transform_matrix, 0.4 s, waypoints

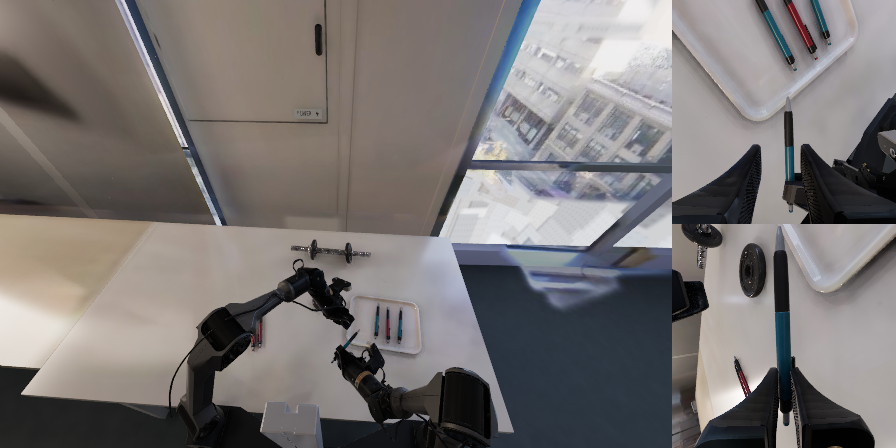R 188 -45 76, 65 51 -57, -36 -45 -82, 9. L 270 -51 133, -17 -46 -87, -57 -67 47, 30. Camera -100 -42 952, 71 4 -71, 6 -100 1
right matrix: 0.671 -0.360 0.648 0.188 -0.734 -0.449 0.510 -0.045 0.107 -0.818 -0.566 0.076; gripper: 0.009
left matrix: 0.803 -0.573 -0.166 0.270 -0.577 -0.675 -0.461 -0.051 0.152 0.465 -0.872 0.133; gripper: 0.030

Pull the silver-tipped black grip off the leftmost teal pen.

right matrix: 0.630 -0.328 0.704 0.188 -0.772 -0.365 0.520 -0.037 0.086 -0.871 -0.483 0.085; gripper: 0.000
left matrix: 0.798 -0.577 -0.173 0.263 -0.583 -0.669 -0.460 -0.056 0.150 0.468 -0.871 0.125
